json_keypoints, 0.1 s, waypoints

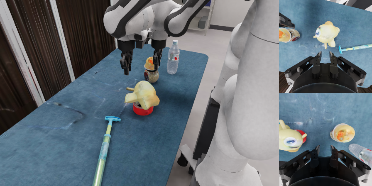R 380 -197 160, 0 0 -100, 10 -100 0, 40. L 462 0 220, 0 -1 -100, -18 98 -1, 30. Camera 118 671 662, 31 -73 -61, -92 -39 0
{"right": {"points": [380.2, -196.4, 280.1, 377.0, -166.8, 160.0, 382.9, -226.7, 160.2]}, "left": {"points": [462.3, 1.3, 339.9, 457.9, 25.0, 219.8, 467.1, -24.0, 220.1]}}

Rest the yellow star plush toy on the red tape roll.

{"done": true}
